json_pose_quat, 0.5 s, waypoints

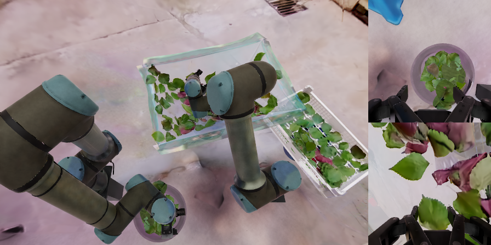R 618 -78 417, 75 -7 -66, -52 56 -64, 60. L -131 41 372, 0 0 -100, -8 100 0, 85. Camera -164 -12 1363, 45 -1 -89, 1 -100 2
{"right": {"position": [0.618, -0.078, 0.417], "rotation": [0.348, -0.414, 0.812, -0.219], "gripper": 0.060}, "left": {"position": [-0.131, 0.041, 0.372], "rotation": [0.001, 0.042, -0.999, 0.001], "gripper": 0.085}}

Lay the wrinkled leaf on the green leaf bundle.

{"right": {"position": [0.580, -0.117, 0.570], "rotation": [0.354, -0.286, 0.864, -0.216]}, "left": {"gripper": 0.084}}
